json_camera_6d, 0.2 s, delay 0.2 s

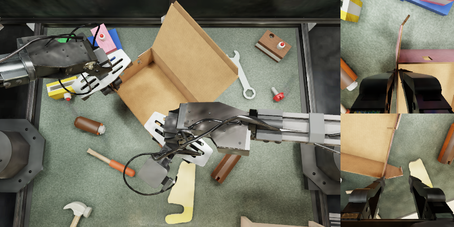R 12 82 593, -8 33 94, 83 55 -13, 45. L -159 -70 664, 1 16 99, 77 -63 9, 3. Camera 712, 0 -18 -98
{"right": {"position": [0.012, 0.082, 0.593], "rotation": [0.556, -0.767, 0.319, 0.827, 0.548, -0.125], "gripper": 0.045}, "left": {"position": [-0.159, -0.070, 0.664], "rotation": [-0.633, -0.763, 0.132, 0.774, -0.626, 0.094], "gripper": 0.003}}

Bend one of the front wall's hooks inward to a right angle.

{"right": {"position": [0.001, 0.088, 0.594], "rotation": [0.784, -0.585, 0.208, 0.618, 0.768, -0.171], "gripper": 0.046}, "left": {"position": [-0.161, -0.067, 0.666], "rotation": [-0.631, -0.765, 0.132, 0.776, -0.622, 0.106], "gripper": 0.000}}
